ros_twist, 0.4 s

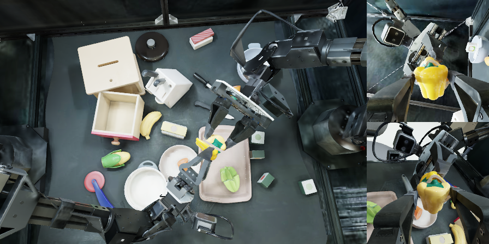R -18 -97 210, -75 62 -25, 48 76 45, 43. L -41 -80 199, 65 -73 21, 8 -21 -98, 46. Camera -97 -12 714, 24 -3 -97, -9 -100 1

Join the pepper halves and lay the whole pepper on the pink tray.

right_twist: {linear: {x: -0.005, y: 0.012, z: 0.038}, angular: {x: 0.00, y: 0.10, z: -0.60}}
right_gripper: {position: 0.000}
left_twist: {linear: {x: 0.002, y: 0.019, z: 0.040}, angular: {x: -0.01, y: 0.11, z: -0.59}}
left_gripper: {position: 0.001}
